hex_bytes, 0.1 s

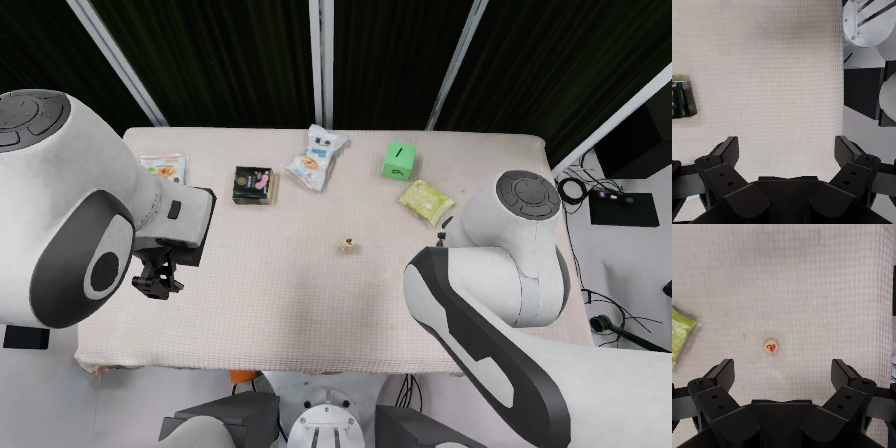R 215 684 178, 0 100 1, -13 1 -99, 85. L -225 545 157, -1 100 -3, -11 -3 -99, 85. Camera 841, 1 93 36, 100 -2 0

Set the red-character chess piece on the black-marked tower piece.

7D27D88FA800800800003800800800800800800003
